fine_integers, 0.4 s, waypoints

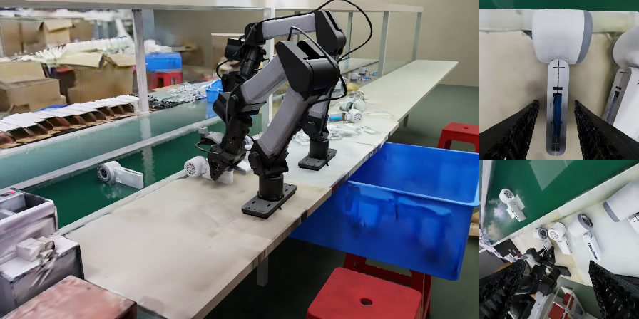R 258 -96 186, 10 51 -85, -45 -74 -50, 93. L 191 123 26, 40 -2 -92, -6 -100 0, 55. Camera -411 1085 460, 46 -83 -33, -87 -49 0
25837,-9609,18621,-25116,6369,408,9304,19102,12348,2572,30659,-971,6400,5473

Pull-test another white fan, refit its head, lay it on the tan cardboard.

25864,-9589,18620,-25105,6370,423,9400,19484,12184,2638,30586,-1099,6583,5564
